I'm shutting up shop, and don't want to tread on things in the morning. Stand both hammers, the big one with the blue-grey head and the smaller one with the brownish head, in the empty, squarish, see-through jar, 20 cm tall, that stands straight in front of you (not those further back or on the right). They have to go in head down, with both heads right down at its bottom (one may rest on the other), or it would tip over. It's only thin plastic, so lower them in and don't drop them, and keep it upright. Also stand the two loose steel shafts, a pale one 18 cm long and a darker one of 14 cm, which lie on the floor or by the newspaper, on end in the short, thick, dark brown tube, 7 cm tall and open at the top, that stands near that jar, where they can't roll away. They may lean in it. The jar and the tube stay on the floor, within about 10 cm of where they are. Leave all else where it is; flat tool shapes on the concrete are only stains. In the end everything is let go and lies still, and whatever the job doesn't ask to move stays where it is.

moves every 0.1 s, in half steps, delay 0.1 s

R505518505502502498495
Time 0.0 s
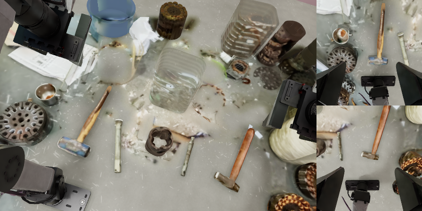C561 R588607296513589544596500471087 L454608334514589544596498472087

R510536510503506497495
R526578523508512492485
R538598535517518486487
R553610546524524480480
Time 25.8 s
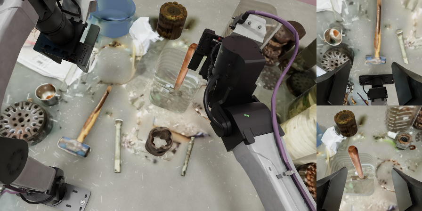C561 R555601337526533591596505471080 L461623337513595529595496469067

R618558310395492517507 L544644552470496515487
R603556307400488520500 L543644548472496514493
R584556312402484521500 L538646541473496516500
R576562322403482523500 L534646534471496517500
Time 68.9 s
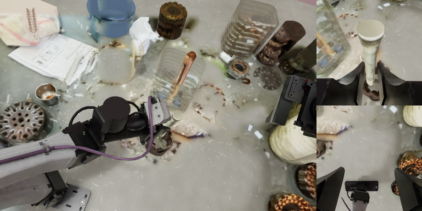C561 R588605297514588545596499471087 L525641307593520531531505405021

L466602493480494531490
L465602491480494531490
L477554497490494519490
L488508503497496505490
L500470508505496495490
L511428514513498483490
L509412512509496484490
L508396510506494482490
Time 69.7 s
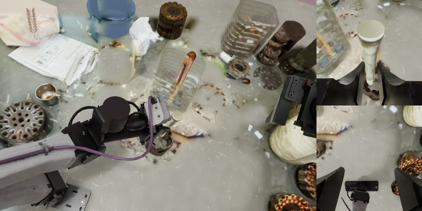C561 R588605297514588545596499471087 L525641307593521531531505405021

L506376509504494481490
L506360509505492478490
L497356497505486476490
L488358482507482476490
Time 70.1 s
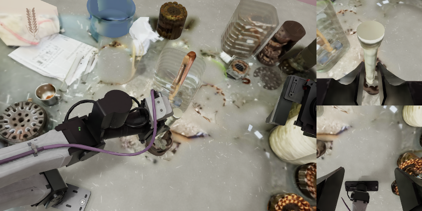C561 R588605297514588545596499471087 L524635306592526531532500405021

L475380462507476478490
L466400456504470481490
L480416455502466481490
L496424462502460479490
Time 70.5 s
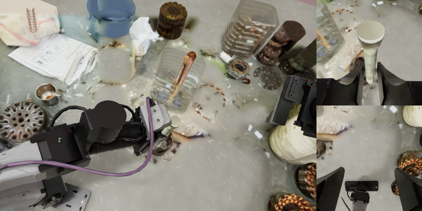C561 R588605297514588545596499471087 L519630293590529533535499406021

L523414495504460471490
L540394524508460459490
L551378556510462453490
L563364564513470448490
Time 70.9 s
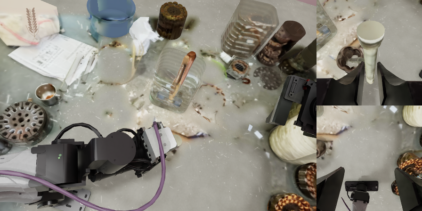C561 R588605297514588545596499471087 L521635288584536541543502410021

L570354558514480444490
L574350556516486441490
L556354559518486441490
L541358557518486443490
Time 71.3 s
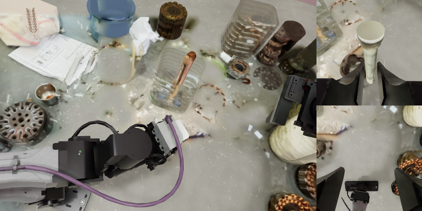C561 R588605297514588545596499471087 L527633293583533545548501412021

L512360557522486440490
L492366559526484439490
L480380560529482438490
L474394557532482440490
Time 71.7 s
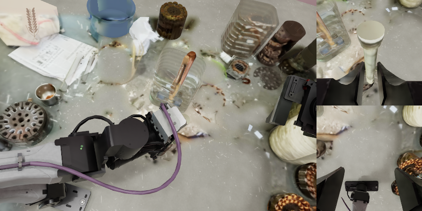C561 R588605297514588545596499471087 L525630300582524553554500416021

L491414541529486447490
L503426530526492451490
L513428520525494454490
L514432519523494456490
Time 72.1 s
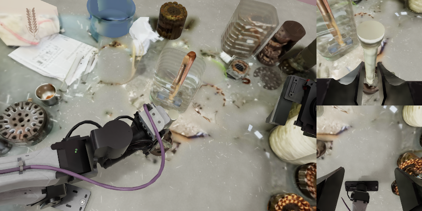C561 R588605297514588545596499471087 L522635303581517557557501418021

L514428517521496456490
L514422515517496457490
L514412515516496460490
L514408515516496460490
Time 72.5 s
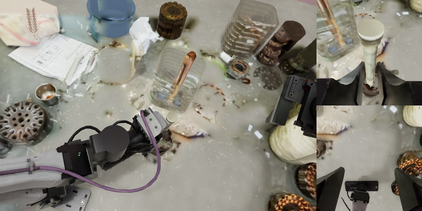C561 R588604297514588545596499471087 L522639304581514557557502418021

L514406515516496460490
L513406513516496460490
L513406513514496462490
L511406514514496462490
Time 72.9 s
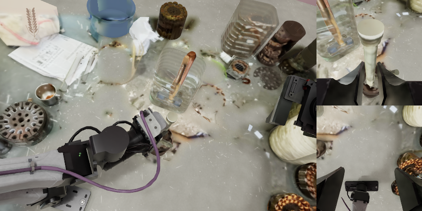C561 R588604297514588545596499471087 L522639304581514557557502418021

L513406513514496462490
L513406513514496462490
L511410514514496462490
L512412516514494460490
L510422516513494458490
L508432517513492458490
L508438517513492456490
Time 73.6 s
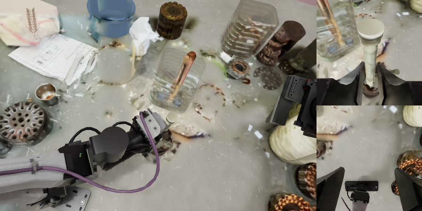C561 R588604297514588545596499471087 L522640304581513557558502418021

L506446517513492458490
L505450515513492458490
L505446513513494458490
L505442513515494458490
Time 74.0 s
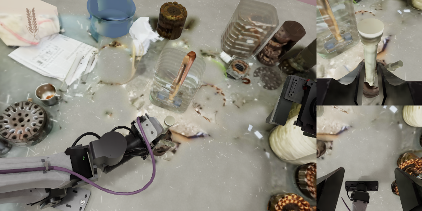C561 R588604297514588545596499471087 L521647304581512558558501418021

L507440513515494458490
L507432515515494458490
L507422515515494458490
L505444511512494469490
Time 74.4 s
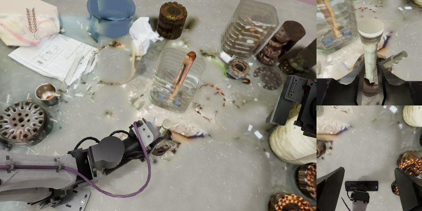C561 R588604297514588545596499471087 L521652304581510558558500419021

L502468510509494477490
L500492508505496487490
L497516507502496498490
L497516505
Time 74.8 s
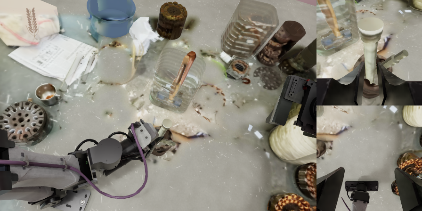C561 R588604297514588545596499471087 L521652304581506559559499419021

L497514503
L495514503
L495516503
L495516503
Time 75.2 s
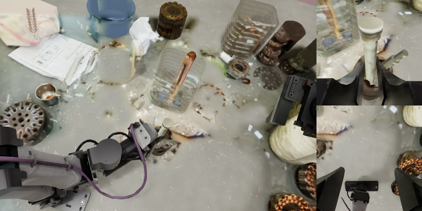C561 R588604297514588545596499471087 L521652304581505559559499419021

L496514501
L494516501
L494516501
L495516503
L495516503
L497500503500498500521
L498486502502500498521
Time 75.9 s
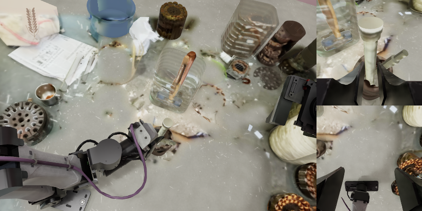C561 R588604297514588545596499471087 L521652304581505559559499419022

L500486500500500498519
L502478502503500493500
L498472498501498494500
L490466494501498496500
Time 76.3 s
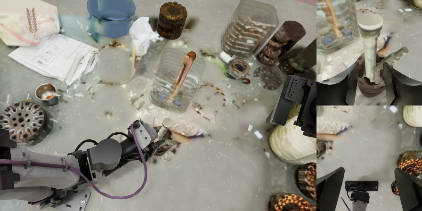C561 R588604297514588545596499471087 L520653304581508558559500419041

L474442483498498500500
L460428474493498508500
L452410469486494521500
L448410470477490536500
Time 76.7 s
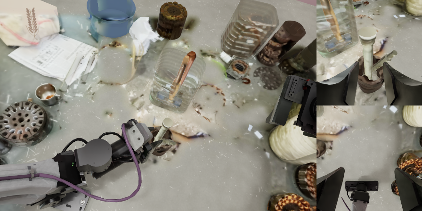C561 R588604297514588545596499471087 L516637299583503556556498417041

L446418477468482548514
L439426485465472555514
L443456494470470552514
L449476501476470542506
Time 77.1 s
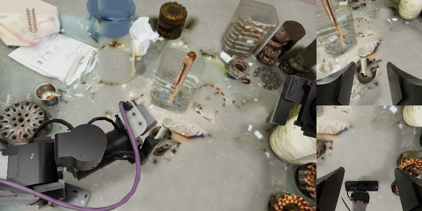C561 R588604297514588545596499471087 L513615293580523556558496419056

L455506510486474530500
L468508513492480518500
L480500513497484507500
L491486514502486498500
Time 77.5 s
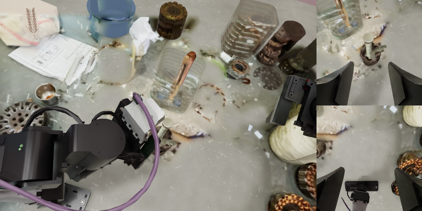C561 R588604297514588545596499471087 L508620292571541558563501422059

L495472515504488491500
L499468515504488489500
L501468514504488489500
L501468514504488489500
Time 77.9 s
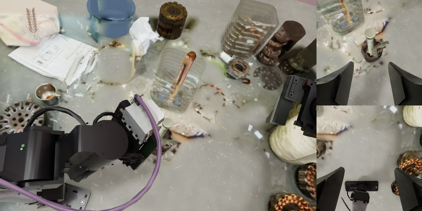C561 R588604297514588545596499471087 L507620292570542558563501423059

L501466514506490489500
L501466514506490489500
L501466514506490489500
L501466514506490489500
L501466514506490489500
L501466514506490489500
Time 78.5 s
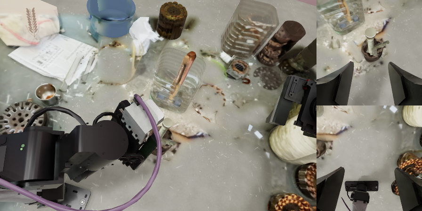C561 R588604297514588545596499471087 L507620293569542559564501423059

L503468514504492489500
L504472509504494491500
L506482507503496493500
L505488505501496494500
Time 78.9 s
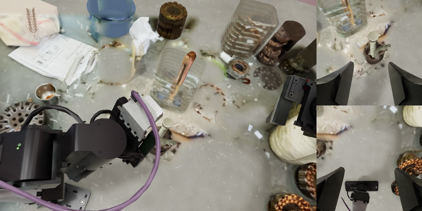C561 R588604297514588545596499471087 L507618294569540561566501425059

L507488503501498494500
L507488503501498494500
L507488503
L507490503
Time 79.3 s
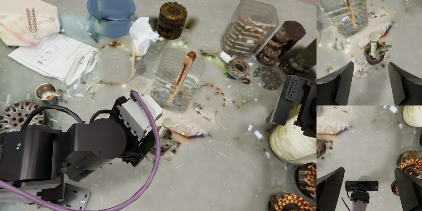C561 R588604297514588545596499471087 L507617294568539562567501426059

L507490503
L507490503
L507490503
L509490502
L509490502
L507490503
L506490501
L506490501
L506490501
L507490503
L507490503
L506492501
L506492501
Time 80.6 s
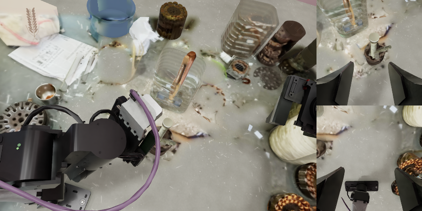C561 R588604297514588545596499471087 L507617294568539562567501426059

done
